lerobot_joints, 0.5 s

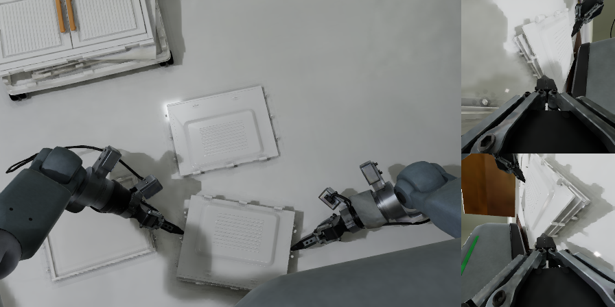R joints -54 50 -28 58 51 -26 -63, 177 -95 42, -21 88 -43, 31 -36 -88, 0. L joints 26 -56 55 -44 -44 23 73, 261 139 41, -46 -67 -58, -54 -30 78, 0. Camera 107 59 1182, 26 -5 -96, -20 -98 0
{"right_j1.pos": -53.7, "right_j2.pos": 50.4, "right_j3.pos": -28.0, "right_j4.pos": 58.0, "right_j5.pos": 50.6, "right_j6.pos": -25.6, "right_j7.pos": -62.8, "right_grip.pos": 0, "left_j1.pos": 25.7, "left_j2.pos": -55.9, "left_j3.pos": 55.4, "left_j4.pos": -44.2, "left_j5.pos": -44.2, "left_j6.pos": 22.6, "left_j7.pos": 72.7, "left_grip.pos": 0}

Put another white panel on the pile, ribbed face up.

{"right_j1.pos": -52.9, "right_j2.pos": 49.8, "right_j3.pos": -29.7, "right_j4.pos": 56.9, "right_j5.pos": 51.9, "right_j6.pos": -23.6, "right_j7.pos": -64.1, "right_grip.pos": 0, "left_j1.pos": 24.8, "left_j2.pos": -56.7, "left_j3.pos": 58.0, "left_j4.pos": -41.1, "left_j5.pos": -46.3, "left_j6.pos": 20.2, "left_j7.pos": 75.0, "left_grip.pos": 0}
